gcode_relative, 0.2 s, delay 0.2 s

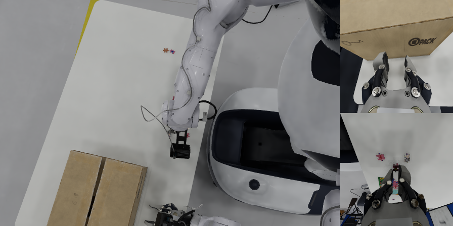R 309 31 35, -1 -2 -100, 100 8 -1, 12. L 351 340 113, 92 -5 -38, -10 -99 -11, 41. Camera 310 204 968, 4 -23 -97, -99 -16 0

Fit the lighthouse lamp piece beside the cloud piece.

T1 G91 G1 X4.8 Y-27.7 Z-0.3 A-0.2 B-0.1 C-20.3 S8.2
T2 G91 G1 X0.0 Y0.0 Z0.0 A0.0 B0.0 C0.0 S41.6
